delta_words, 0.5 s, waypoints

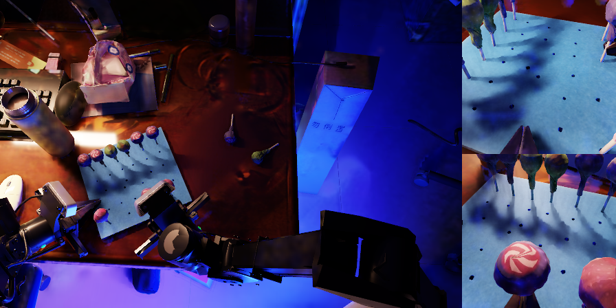R -155 734 222, -61 42 67, 74 0 67, 3. L -281 750 228, 69 38 61, 66 0 -75, 0. Camera 766, 0 91 41, 100 0 0

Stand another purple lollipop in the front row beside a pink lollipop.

R right 1 down 3 near 1 tipright 1 open 13 L right 1 down 5 near 3 tipnear 2
